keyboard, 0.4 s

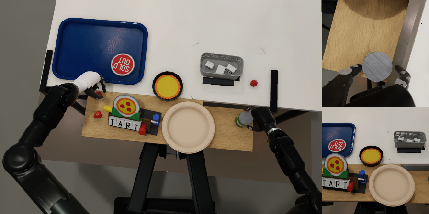R 370 1226 221, -28 96 7, -17 -12 98, 66, tips -1 87 185, 1 164 181, -8 100 123, -30 101 120, -51 110 120. L -233 1097 296, 46 83 -32, 17 27 95, 21, tips 12 111 183, 12 148 184, 14 106 127, 37 110 123, 59 116 121. Camera 1233, 0 98 22, 100 0 0

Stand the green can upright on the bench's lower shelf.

R> f9 w1 z5 L> z4
